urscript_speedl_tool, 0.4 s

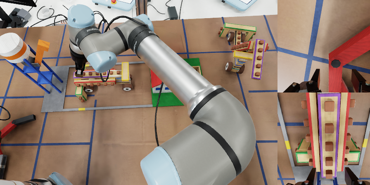R -291 666 410, -34 94 0, 2 0 -100, 47. L -690 779 126, -3 97 -23, 97 8 22, 54. Camera 828, -5 91 41, 100 5 0

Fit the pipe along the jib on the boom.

speedl(in_tool([0.000, 0.000, -0.001, 0.00, 0.00, 0.00]), a=5) # right
rq_move(117) # right
speedl(in_tool([0.001, 0.001, 0.013, 0.00, 0.00, 0.00]), a=5) # left
rq_move(99) # left
